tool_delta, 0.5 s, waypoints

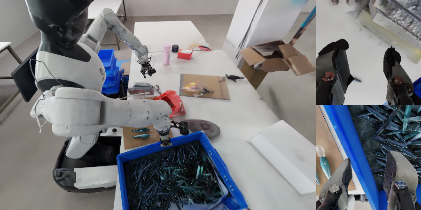R 46 693 370, 17 99 0, 5 0 -100, 40. L -99 763 1085, 14 99 2, -87 13 -48, 40. Camera 885, 0 73 68, 100 0 0

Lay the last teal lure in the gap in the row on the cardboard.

R500500500500500500501 L418453518512505432501
